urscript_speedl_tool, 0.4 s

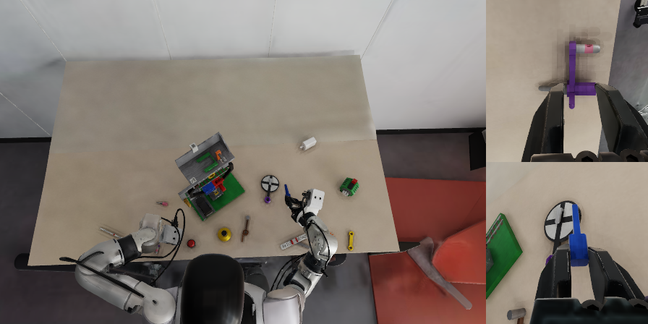R 159 1034 296, -39 57 72, 82 58 -2, 13. L -280 1040 156, -21 97 -13, -8 -15 -99, 24. Camera 1092, 1 92 38, 100 -1 0

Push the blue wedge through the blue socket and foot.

speedl(in_tool([-0.071, -0.095, 0.000, 0.53, -0.29, 0.32]), a=5) # right
rq_move(255) # right
speedl(in_tool([0.000, 0.000, 0.000, 0.00, 0.00, 0.00]), a=5) # left
rq_move(177) # left
